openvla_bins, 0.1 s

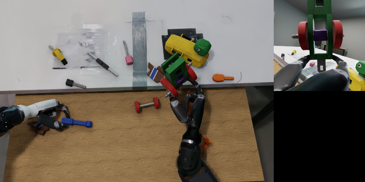R 121 -16 877, -64 -76 10, 77 -64 8, 51, tips 0 95 172, 1 163 187, -13 98 116, -31 103 119, -51 105 116. L -235 104 996, 81 46 36, 12 -74 67, 26, tips 37 92 174, 37 137 184, 37 94 119, 53 96 115, 70 102 111. Camera 905, 0 -42 -91

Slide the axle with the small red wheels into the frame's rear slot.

128 128 128 128 128 128 5 128 128 128 128 128 128 128 128 128 128 128 128 128 128 128 133 123 121 133 132 123 75 128 128 128 128 128 128 128 128 128 128 128 128 128 128 128
